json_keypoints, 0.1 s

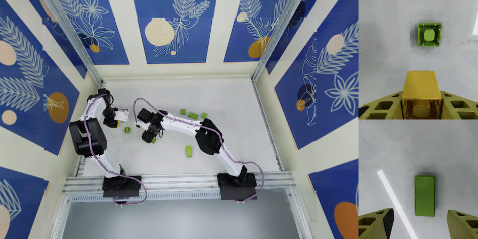R 253 168 72, 10 35 -93, 87 -48 -9, 54. L 332 371 93, 5 1 -100, -100 2 -5, 30. Camera -167 -5 965, 51 0 -86, -2 -100 -1
{"right": {"points": [241.7, 125.4, 183.8, 221.3, 185.4, 75.5, 285.7, 150.1, 68.9]}, "left": {"points": [324.9, 369.1, 212.9, 306.4, 371.4, 91.7, 356.6, 370.3, 94.4]}}

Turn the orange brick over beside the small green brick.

{"right": {"points": [238.0, 134.9, 177.7, 221.9, 186.5, 64.3, 287.6, 152.7, 63.7]}, "left": {"points": [324.3, 373.8, 197.8, 313.4, 374.4, 77.9, 333.4, 374.1, 77.7]}}
